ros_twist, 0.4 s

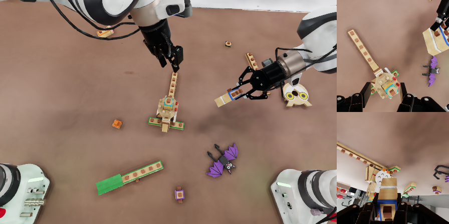R 335 -274 171, -31 79 -52, -84 -49 -24, 32. L 370 -14 284, -15 -32 -94, -61 -72 34, 53. Camera 5 1 790, 37 -2 -93, 2 -100 3

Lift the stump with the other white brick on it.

right_twist: {linear: {x: 0.045, y: 0.202, z: 0.105}, angular: {x: 0.83, y: 0.36, z: -0.25}}
right_gripper: {position: 0.000}
left_twist: {linear: {x: -0.065, y: -0.124, z: 0.096}, angular: {x: 0.12, y: -0.94, z: -0.96}}
left_gripper: {position: 0.054}
